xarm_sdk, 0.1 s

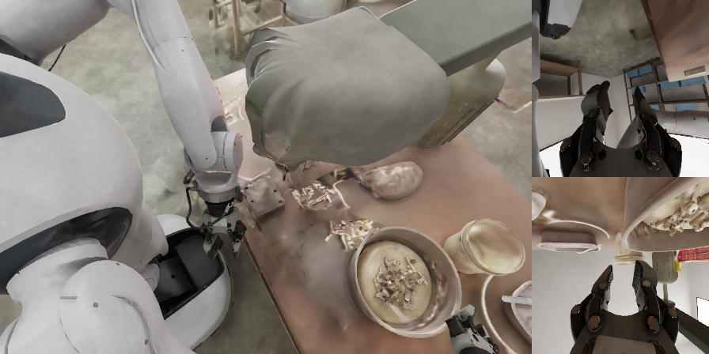R 501 -597 139, 71 15 -68, -16 99 5, 35. L 168 -191 124, -35 -54 -77, 76 -64 12, 35. Camera 175 -337 771, 25 35 -90, 82 -58 0
right.set_servo_cartesian([500.7, -597.4, 138.5, 175.8, 46.7, -173.9])
right.set_gripper_position(248)
left.set_servo_cartesian([167.6, -190.5, 123.5, 171.4, 39.3, 44.0])
left.set_gripper_position(246)

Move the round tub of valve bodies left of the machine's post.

right.set_servo_cartesian([501.6, -599.7, 138.8, 174.1, 45.9, -175.3])
right.set_gripper_position(241)
left.set_servo_cartesian([165.3, -198.0, 121.5, 171.4, 39.9, 44.7])
left.set_gripper_position(240)
